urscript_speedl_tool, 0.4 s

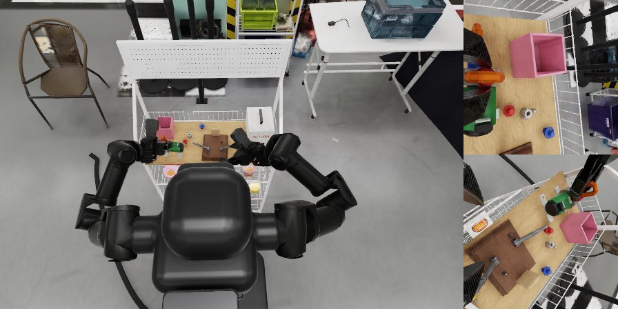R -8 1081 630, -58 69 44, 59 -2 81, 70. L -299 1139 718, 8 75 66, 99 0 -12, 26. Camera 1268, 2 87 50, 100 -2 0

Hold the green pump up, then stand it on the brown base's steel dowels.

speedl(in_tool([0.038, -0.013, 0.028, 0.11, 0.04, -0.14]), a=5) # right
rq_move(67) # right
speedl(in_tool([0.000, 0.000, 0.001, 0.00, 0.00, 0.00]), a=5) # left
rq_move(255) # left
